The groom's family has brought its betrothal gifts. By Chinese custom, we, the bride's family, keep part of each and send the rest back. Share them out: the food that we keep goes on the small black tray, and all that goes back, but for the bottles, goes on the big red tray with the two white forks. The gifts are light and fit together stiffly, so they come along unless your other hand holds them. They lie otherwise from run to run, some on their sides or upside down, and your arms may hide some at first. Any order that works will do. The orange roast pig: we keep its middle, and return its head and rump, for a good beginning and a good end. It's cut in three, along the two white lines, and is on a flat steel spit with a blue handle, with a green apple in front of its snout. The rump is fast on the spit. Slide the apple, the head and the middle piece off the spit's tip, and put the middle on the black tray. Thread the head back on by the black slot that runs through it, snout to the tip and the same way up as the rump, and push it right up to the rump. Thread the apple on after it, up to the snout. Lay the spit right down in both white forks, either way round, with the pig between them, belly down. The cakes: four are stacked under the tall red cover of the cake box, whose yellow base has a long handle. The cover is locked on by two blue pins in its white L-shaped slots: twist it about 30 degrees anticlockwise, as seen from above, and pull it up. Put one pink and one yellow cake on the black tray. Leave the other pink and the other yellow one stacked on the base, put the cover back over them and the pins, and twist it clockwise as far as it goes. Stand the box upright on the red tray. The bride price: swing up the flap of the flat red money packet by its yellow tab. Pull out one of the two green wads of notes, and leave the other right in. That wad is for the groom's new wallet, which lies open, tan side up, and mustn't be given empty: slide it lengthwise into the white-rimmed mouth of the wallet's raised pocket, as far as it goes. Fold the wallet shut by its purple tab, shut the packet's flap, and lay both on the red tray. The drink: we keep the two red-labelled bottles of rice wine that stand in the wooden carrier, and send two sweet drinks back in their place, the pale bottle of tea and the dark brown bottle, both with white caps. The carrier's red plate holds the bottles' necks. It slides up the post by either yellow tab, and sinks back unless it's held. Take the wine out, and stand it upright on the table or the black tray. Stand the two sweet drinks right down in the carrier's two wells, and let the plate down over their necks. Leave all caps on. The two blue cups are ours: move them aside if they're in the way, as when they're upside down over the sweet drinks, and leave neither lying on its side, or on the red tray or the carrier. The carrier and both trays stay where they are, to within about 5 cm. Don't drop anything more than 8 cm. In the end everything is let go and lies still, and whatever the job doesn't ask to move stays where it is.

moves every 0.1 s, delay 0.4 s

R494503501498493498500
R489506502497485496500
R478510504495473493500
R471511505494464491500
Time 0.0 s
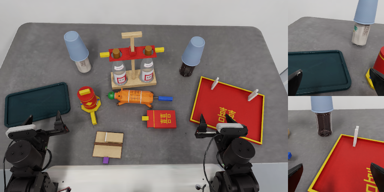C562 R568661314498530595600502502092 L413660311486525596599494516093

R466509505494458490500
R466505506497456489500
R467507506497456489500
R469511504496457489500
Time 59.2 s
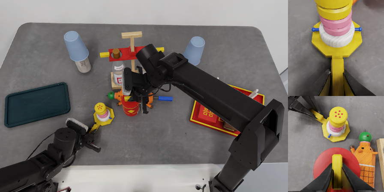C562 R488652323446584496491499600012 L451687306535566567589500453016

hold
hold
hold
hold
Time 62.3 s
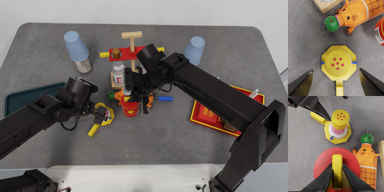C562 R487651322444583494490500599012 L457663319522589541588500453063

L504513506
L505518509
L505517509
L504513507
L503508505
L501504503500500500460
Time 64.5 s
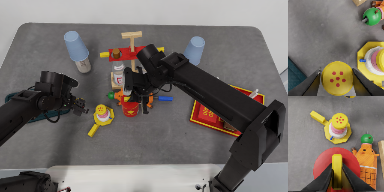C562 R487651322444583494490500599012 L433671329521589541590500455042

L466516512502503500490
L478511509502503500490
L486507507502502499490
L495508505
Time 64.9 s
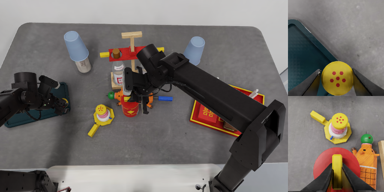C562 R487651322444583494490500599012 L414679332520589540589500455042

L500513503
L502512501
L502508501
L502503502
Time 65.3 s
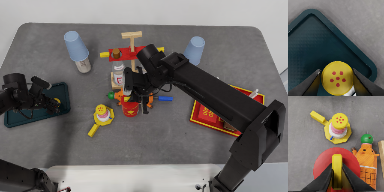C562 R487651322444583494490500599012 L407684334521589541589500454042

L502502500
L502502499
L502502498
L502502498
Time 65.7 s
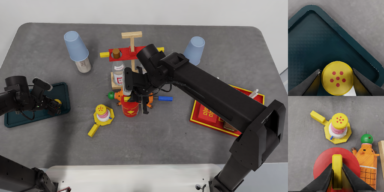C562 R487651322444583494490500599012 L407687335521588542588501453042

L502502498
L502501498
L502502498
L501502498
L501501499
L501501498
L501501498
L501501498
L501501499499500500522
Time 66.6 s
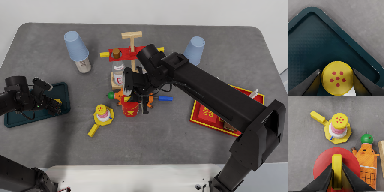C562 R487651322444583494490500599012 L407687335522588542588501453043

L501501499499500500522
L500500499500500500519
L496498501
L493484494
L490470487
L515461486
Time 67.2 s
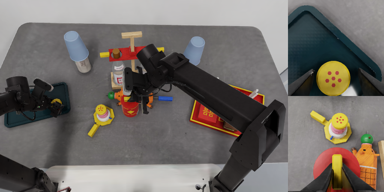C562 R487651322444583494490500599012 L408687334524588541588498452062

L542461488
L562466487
L564471486
L566478486500497499500
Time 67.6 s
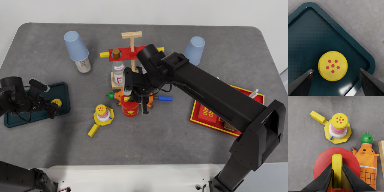C562 R487651322444583494490500599012 L408680330522589541588500453063

L566481487500496499500
L560487488501496499500
L554490492503495499500
L538492498503495499500
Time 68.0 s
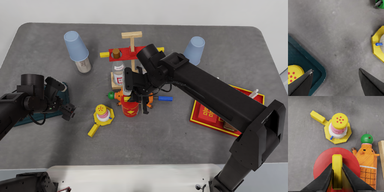C562 R487651322444583494490500599012 L434670324523589539586500449063

L526493503504496498500
L512493506504496498500
L506492506504498498500
L502492507504498499500
